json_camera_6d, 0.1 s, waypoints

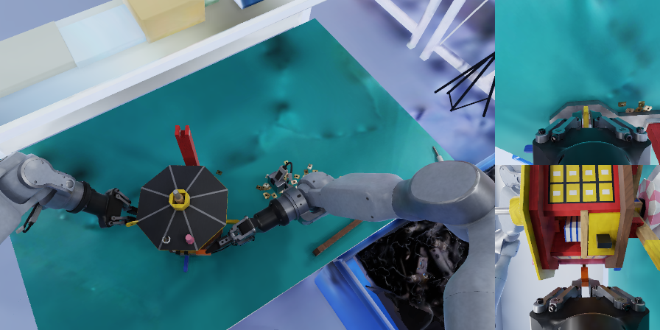R -84 193 779, -87 45 -22, -1 42 91, 11. L -258 137 874, 57 37 74, 3 -90 43, 13. Camera 906, 0 -45 -89
{"right": {"position": [-0.084, 0.193, 0.779], "rotation": [-0.495, -0.789, 0.365, -0.007, 0.423, 0.906], "gripper": 0.011}, "left": {"position": [-0.258, 0.137, 0.874], "rotation": [-0.823, 0.223, 0.523, 0.030, -0.902, 0.431], "gripper": 0.013}}

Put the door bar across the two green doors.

{"right": {"position": [-0.089, 0.193, 0.779], "rotation": [-0.505, -0.783, 0.364, -0.004, 0.424, 0.906], "gripper": 0.000}, "left": {"position": [-0.258, 0.137, 0.874], "rotation": [-0.819, 0.231, 0.525, 0.022, -0.902, 0.431], "gripper": 0.012}}
